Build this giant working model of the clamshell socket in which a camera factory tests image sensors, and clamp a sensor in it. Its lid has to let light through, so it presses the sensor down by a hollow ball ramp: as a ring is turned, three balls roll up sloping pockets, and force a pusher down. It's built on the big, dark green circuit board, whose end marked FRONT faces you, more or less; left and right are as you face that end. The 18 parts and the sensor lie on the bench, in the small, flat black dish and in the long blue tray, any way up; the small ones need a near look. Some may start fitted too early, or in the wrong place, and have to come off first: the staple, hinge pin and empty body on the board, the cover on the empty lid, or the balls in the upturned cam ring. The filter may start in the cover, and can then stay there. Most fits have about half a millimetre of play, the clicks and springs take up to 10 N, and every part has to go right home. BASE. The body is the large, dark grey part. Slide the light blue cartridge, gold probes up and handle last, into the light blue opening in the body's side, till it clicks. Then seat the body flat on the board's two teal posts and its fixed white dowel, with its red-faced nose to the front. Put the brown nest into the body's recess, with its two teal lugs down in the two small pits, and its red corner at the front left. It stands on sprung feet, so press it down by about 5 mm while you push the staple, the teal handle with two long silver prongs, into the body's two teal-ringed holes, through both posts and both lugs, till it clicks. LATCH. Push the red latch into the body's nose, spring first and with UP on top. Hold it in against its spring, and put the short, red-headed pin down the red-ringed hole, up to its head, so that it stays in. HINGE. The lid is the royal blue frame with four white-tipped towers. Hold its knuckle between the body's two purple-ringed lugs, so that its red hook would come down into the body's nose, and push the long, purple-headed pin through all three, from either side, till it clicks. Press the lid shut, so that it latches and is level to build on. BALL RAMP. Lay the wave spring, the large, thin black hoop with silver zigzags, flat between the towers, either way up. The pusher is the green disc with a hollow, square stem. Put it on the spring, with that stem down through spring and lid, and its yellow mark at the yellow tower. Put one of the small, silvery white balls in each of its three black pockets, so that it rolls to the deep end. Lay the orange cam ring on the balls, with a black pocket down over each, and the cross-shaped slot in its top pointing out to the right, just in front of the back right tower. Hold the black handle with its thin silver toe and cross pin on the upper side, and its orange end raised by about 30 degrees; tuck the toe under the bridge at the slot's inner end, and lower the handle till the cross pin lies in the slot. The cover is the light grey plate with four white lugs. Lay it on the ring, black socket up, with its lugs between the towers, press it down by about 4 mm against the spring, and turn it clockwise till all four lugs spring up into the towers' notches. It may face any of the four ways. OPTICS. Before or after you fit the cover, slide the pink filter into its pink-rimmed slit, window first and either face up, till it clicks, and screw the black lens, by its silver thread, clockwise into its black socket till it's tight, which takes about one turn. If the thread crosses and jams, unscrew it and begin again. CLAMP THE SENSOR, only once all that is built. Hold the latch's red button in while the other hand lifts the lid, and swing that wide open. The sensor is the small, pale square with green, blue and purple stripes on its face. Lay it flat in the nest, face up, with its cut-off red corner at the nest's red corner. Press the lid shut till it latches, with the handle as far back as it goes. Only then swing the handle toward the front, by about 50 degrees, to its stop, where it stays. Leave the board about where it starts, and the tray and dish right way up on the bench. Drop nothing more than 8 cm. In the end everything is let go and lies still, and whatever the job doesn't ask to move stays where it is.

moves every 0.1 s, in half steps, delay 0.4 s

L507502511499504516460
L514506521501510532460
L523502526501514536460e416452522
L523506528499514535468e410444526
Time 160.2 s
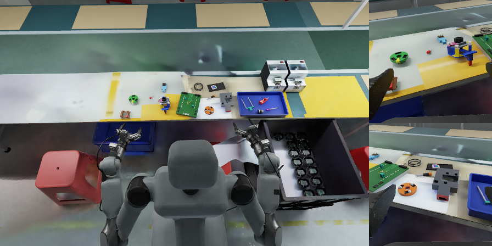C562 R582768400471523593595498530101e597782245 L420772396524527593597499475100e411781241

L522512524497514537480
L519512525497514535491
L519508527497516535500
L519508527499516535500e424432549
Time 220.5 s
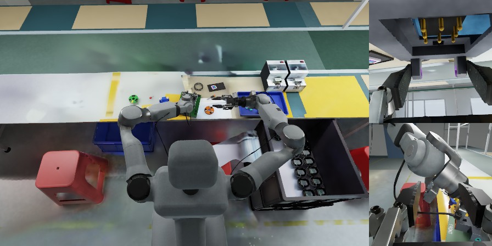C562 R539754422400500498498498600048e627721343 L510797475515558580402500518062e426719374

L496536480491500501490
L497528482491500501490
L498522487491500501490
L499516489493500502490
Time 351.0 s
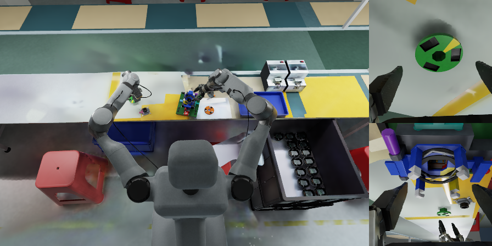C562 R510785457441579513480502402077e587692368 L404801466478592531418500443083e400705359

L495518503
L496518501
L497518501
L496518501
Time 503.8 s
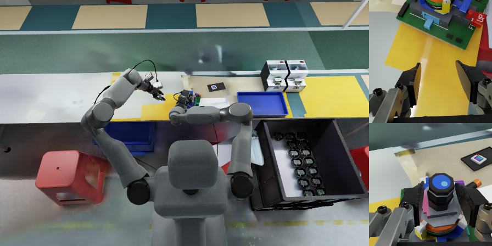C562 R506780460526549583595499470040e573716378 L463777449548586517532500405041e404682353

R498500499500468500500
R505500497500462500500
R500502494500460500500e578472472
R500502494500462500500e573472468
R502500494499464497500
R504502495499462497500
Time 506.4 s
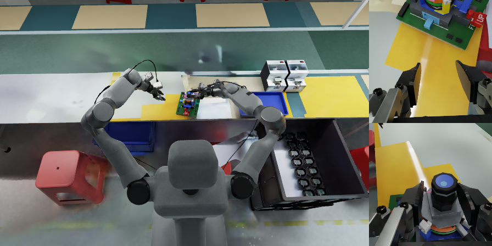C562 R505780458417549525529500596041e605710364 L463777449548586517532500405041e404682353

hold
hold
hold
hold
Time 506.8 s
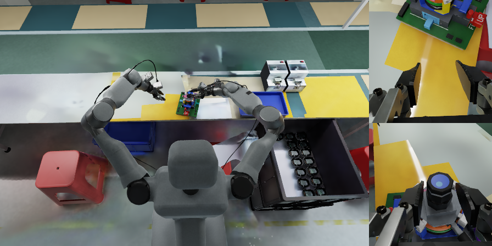C562 R505780458417549525529500596041e604710364 L463777449548586517532500405041e404682353

R500496500502510501500
R497494501502522501500
R492490491500522500500
R489490488498522499500
R493494489498512499500
R492498487
R497498497
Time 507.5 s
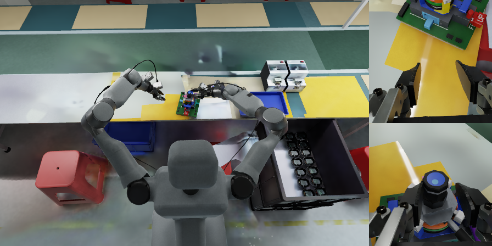C562 R506780460420549535540498592041e607709362 L463777449548586517532500405041e404682353

hold
R498498499500500500473
R500500500500500500473
R500500500500500500482
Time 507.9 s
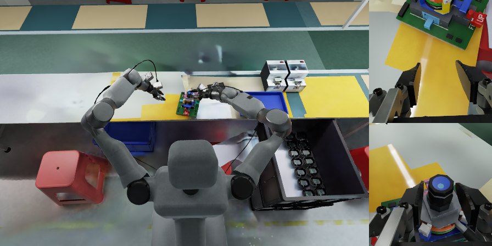C562 R505779458423550541546499589041e610708359 L463777449548586517532500405041e404682353

R500500500500500500486
R500500500500500500486
R500500500500500500486
hold
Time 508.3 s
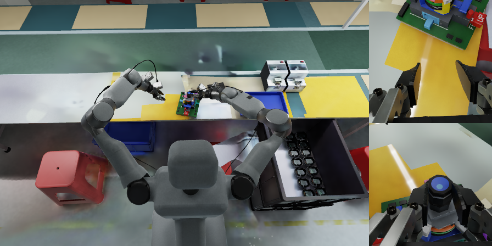C562 R505779458423550541546499589029e610708359 L463777449548586517532500405041e404682353

hold
R501502498502512501490
R503504499502524501490
R498504493500530500490
R498504493500534500490
R497504491499534502490
R497504491497534501490
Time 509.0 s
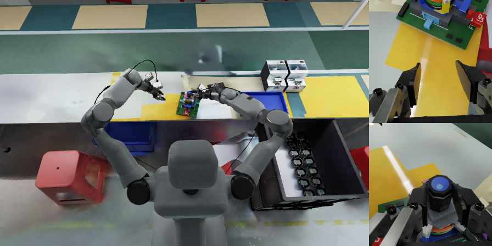C562 R505779459427549548555498584029e612707358 L463777449548586517532500405041e404682353

R496504492498534499490
R494504494500534500490
R495502494500534500490
R495502494499534502490
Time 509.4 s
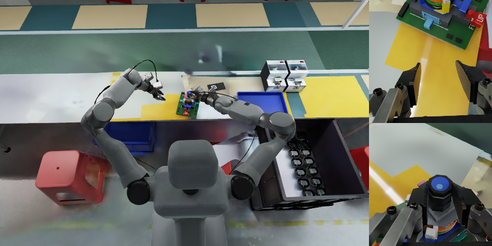C562 R506779459441549564573498569029e614707356 L463777449548586517532500405041e404682353

R497502497499534502490
R500500500500500500490
R500500500500500500490
R508502502499510502490
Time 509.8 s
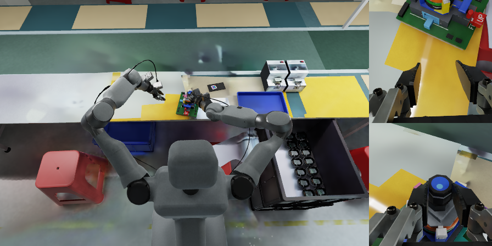C562 R505779459459549577588498547029e611708359 L463777449548586517532500405041e404682353

hold
hold
hold
hold
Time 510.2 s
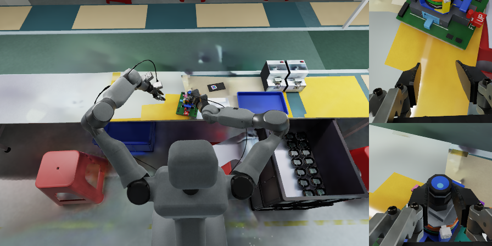C562 R505779459466548581592499539028e608709361 L463777449548586517532500405041e404682353

R501498503
R501494503
R501494503
R501496503
R499496502
R499496502
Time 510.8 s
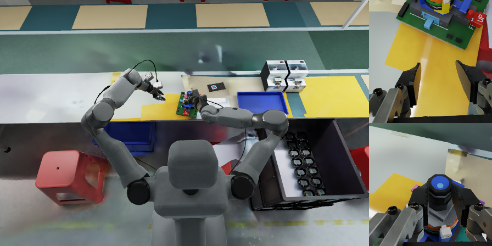C562 R505779459467548581592499538028e608709361 L463777449548586517532500405041e404682353

R499496502
R499496502
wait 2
R500498500500500500514 L500500500500500500519
R500498500500500500508 L500500500500500500519
R500498500500500500505 L500500500500500500513
R501504498
R501504498
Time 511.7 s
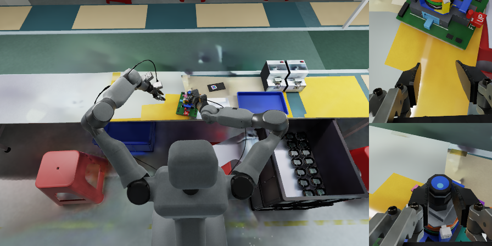C562 R505779459467549581592499538029e608709361 L463777449548586517532500405044e404682353

R501504498
hold
R512486476500502500500 L514504496499488502500
R524470455502502501500 L528508492501478503500
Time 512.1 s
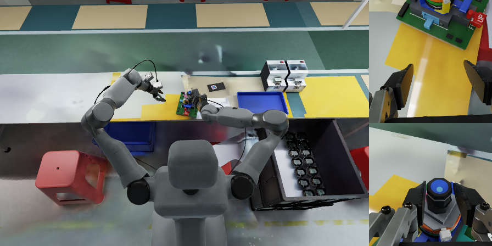C562 R505778459467548581592499538035e608709361 L463777449548586517532500405059e404682353

R522464448 L536508484499480502500
R537464476511504504500 L534508484497480501500
R549462503520510508500 L536508486500476500500
R553474512518512510500 L534508485502480501500
R553482498517508514500 L537510482500478500500e514476494
R559478487519508519500 L541510483500472500500e524470497
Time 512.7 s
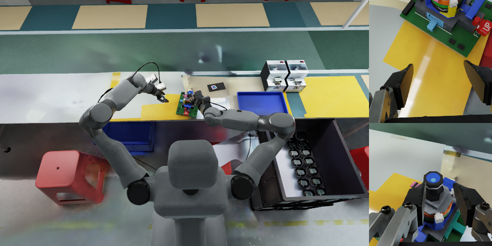C562 R511772453468546583593499536035e614707356 L467779448543587524546501411059e404680351

R547492485512506514500 L528510484501482503500
R530504465508502521500 L531514482502480501500
R530504444509500530500 L540514487503470499500e530478505
R521518458501500517500 L535510482500484500500e536472505
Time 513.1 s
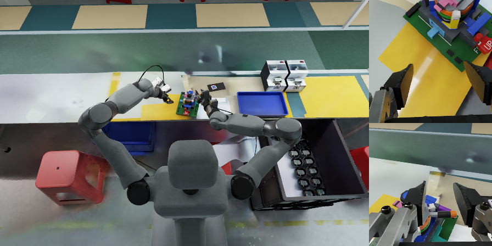C562 R522764454471529591596503529035e621710349 L475781446538587532563501422059e405677350

R497526455495496515500 L524508484501488503500
R486522443495492522500 L521508494504476499500
R491532441493492521500 L534512485503480499500
R484536445491492516500 L536512484503484499500
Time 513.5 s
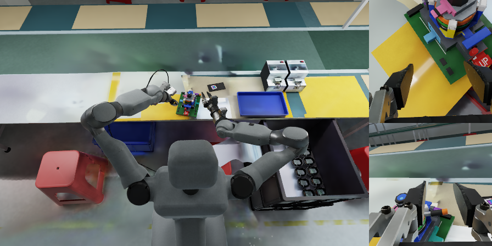C562 R530764447470518594595517527035e629716340 L483784443532586539575502434059e409674351

R476544444486492510500e510524480 L533512487503482497500e529494513
R470544440484490510500e510522482 L536512486503480497500e531496514
R480524462491492508500 L520508490503488499500
R478522464491492508500 L524508489503490497500
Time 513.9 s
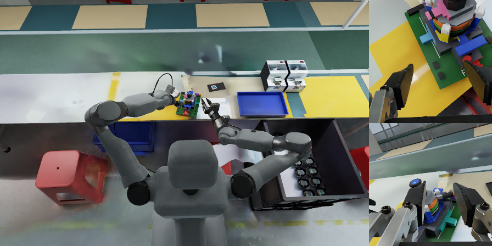C562 R528768438463516592590530531035e632719335 L486785442526585546585504447059e414672352

R471530451486492510500 L526510491503480497500
R466536441486490512500 L536514484503480497500
R478522462491492508500 L524510489503490497500e497528518
R478522462489492507500 L523510488501490496500e489538522
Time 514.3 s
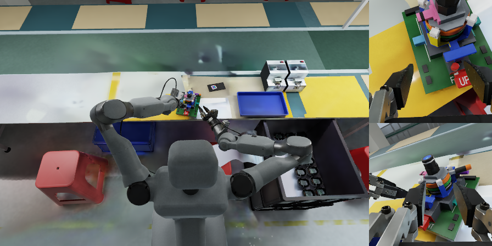C562 R523775428457521588586538534035e633723332 L491786441521583552591503458059e418672355

R467522450488490511500 L526512489502480494500
R458528439485490514500 L540512485504480493500
R475518461489494509500e495498509 L527510487503490497500e497542522
R471510459490492512500e495494509 L511506493e474546515
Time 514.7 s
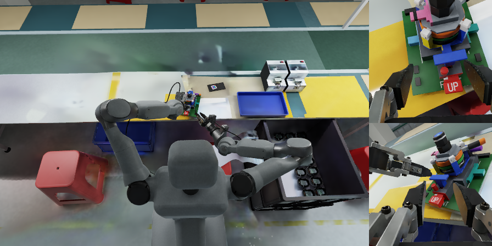C562 R518780419449525582581547535035e634724331 L496788440515581557596502472059e422675359

R463506451489490515500 L503504497
R458512441486490517500
R457508438483490520500
R453506437483490522500 Le480528504
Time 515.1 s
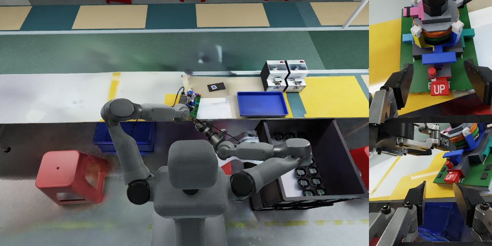C562 R512784410443527578575556535035e634725331 L501789438512579560598501480059e423681362

R461500450488492519500e491506516 Le477532505
R459494451487494521500e487508521 L503502499
R454490448483494526500
R466492460488494519500
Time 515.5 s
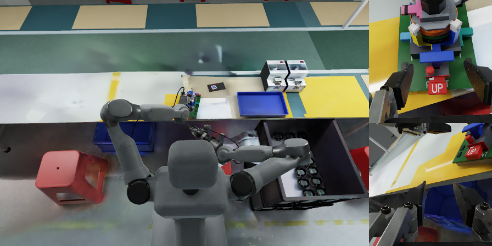C562 R504785399434527570564569534035e633727332 L501790438512579560598501480059e420684363

R469494473488494519500 Le486524504
R458492472483494526500e480514529 Le484526503
R449514488480490523500e469512547
R448538507478486516500
